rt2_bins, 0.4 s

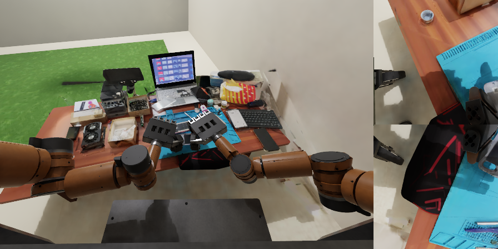R 617 -60 38, 3 2 -100, -99 16 -2, 71, tips -92 -67 154, -122 -147 152, -92 -159 153, -37 -90 43, -19 -109 35. L 601 85 39, 3 0 -100, 88 47 3, 65, tips -92 69 153, -122 146 149, -87 154 152, -37 90 42, -18 109 35. Base. Camera 95 -1 711, 68 0 -73, -1 -100 0

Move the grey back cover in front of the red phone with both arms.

0 127 128 125 128 128 128 137 129 128 128 128 128 128 128 128 128 128 128 128 128 128 128 127 128 124 128 128 128 147 128 128 128 128 128 128 128 128 128 128 128 128 128 128 128 128 128 128
